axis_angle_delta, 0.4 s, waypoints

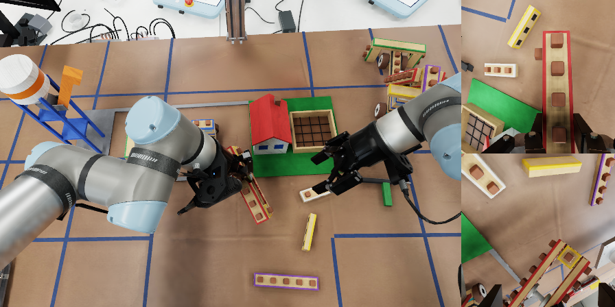R 418 -172 185, -20 69 -69, -90 15 41, 87. L 416 -10 169, -2 -43 -90, -32 86 -40, 31. Camera 192 -19 828, 41 5 -91, 0 -100 -5

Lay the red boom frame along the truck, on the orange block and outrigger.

right position: 1.3 3.4 0.9; rotation: -0.33 0.92 -0.23 6.6; gripper: 8.8
left position: 0.9 1.4 1.3; rotation: -0.56 -0.53 0.64 6.7; gripper: 0.0
